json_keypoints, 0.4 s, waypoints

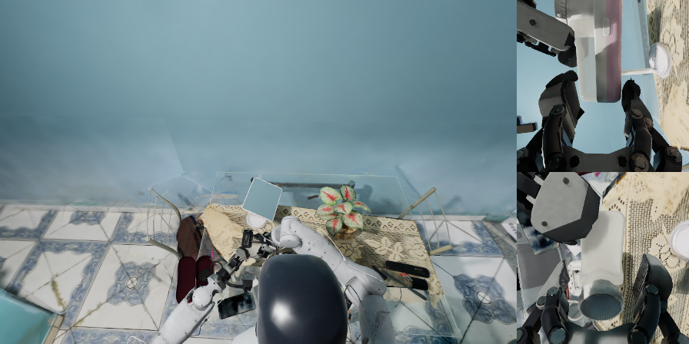R 469 80 217, 13 56 -82, 99 -11 8, 81. L 457 135 197, 75 -66 -2, 10 15 -98, 48. Camera -49 47 1281, 68 1 -74, -1 -100 -3
{"right": {"points": [452.9, 13.0, 315.4, 418.8, 85.9, 213.1, 518.6, 74.7, 221.6]}, "left": {"points": [366.9, 213.9, 199.5, 460.8, 140.3, 163.0, 454.0, 130.0, 230.3]}}

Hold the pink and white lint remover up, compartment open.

{"right": {"points": [454.8, 21.7, 300.3, 421.1, 94.8, 198.2, 519.9, 83.7, 206.4]}, "left": {"points": [366.8, 213.7, 199.7, 458.7, 137.0, 183.9, 456.0, 133.0, 209.7]}}
